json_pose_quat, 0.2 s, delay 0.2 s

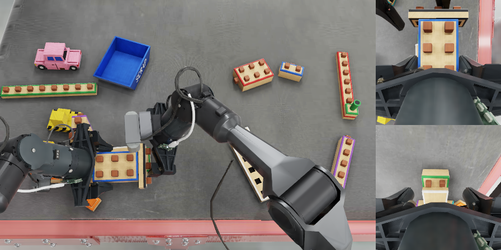R 323 41 89, -3 39 -92, -100 -9 0, 84. L 275 139 114, 21 -47 -86, -97 -2 -23, 63. Camera -6 -4 840, 46 -5 -88, -4 -100 3
{"right": {"position": [0.323, 0.041, 0.089], "rotation": [0.135, -0.725, 0.660, 0.147], "gripper": 0.084}, "left": {"position": [0.275, 0.139, 0.114], "rotation": [0.089, 0.668, -0.694, 0.253], "gripper": 0.063}}

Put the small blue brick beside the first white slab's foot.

{"right": {"position": [0.326, 0.052, 0.086], "rotation": [0.148, -0.708, 0.672, 0.157], "gripper": 0.086}, "left": {"position": [0.275, 0.137, 0.100], "rotation": [0.091, 0.665, -0.702, 0.240], "gripper": 0.022}}
